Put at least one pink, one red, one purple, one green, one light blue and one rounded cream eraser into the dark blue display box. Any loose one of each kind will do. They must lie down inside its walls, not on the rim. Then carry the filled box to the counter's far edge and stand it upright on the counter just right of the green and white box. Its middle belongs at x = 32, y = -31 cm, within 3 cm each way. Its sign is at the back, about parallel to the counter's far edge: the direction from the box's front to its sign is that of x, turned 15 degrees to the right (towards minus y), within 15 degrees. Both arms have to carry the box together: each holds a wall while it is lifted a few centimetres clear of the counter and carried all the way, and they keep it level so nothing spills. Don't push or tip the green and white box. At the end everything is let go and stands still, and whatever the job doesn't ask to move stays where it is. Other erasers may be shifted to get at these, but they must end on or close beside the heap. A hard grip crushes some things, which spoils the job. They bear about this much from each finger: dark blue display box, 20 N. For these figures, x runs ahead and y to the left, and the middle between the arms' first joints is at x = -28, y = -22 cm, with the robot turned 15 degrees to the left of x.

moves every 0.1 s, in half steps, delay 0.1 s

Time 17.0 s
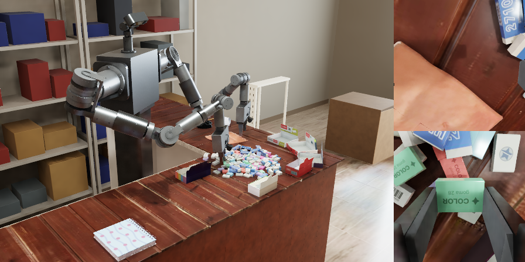C520 R529700697510599496469499405027e466652652 L562696785499600498466498406080e512675811

R468450530501530497500
R470454528499526498500
R478458521497522497500
R493474509497512497500
R504490499
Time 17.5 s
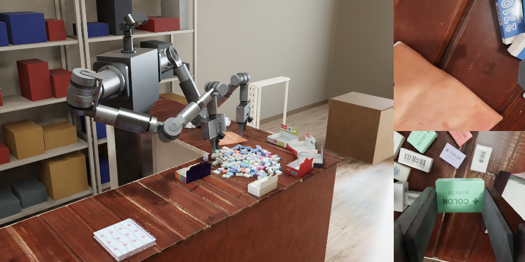C520 R522690704509599494446500416027e469648654 L562696785499600498466498406080e512675811

hold
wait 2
R492502496500502500500e498506494
R474510486502508499500e488524485
R450522473502514499500e477548472
R426534458501518502500e463566462
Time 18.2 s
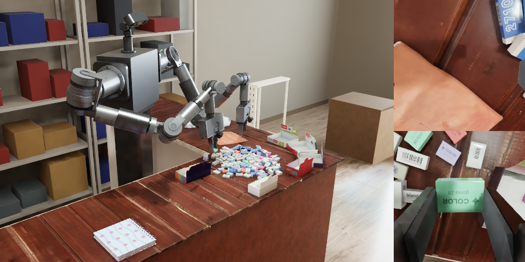C520 R518689703511599494443501418027e468650651 L562696785499600498466498406080e512675811

R408540450500522500500e452576455
R395544444500524500500e441582453
R391544445500522500500e436576457
R395540450500518500500e437568461
R414530461498514501500e447552470
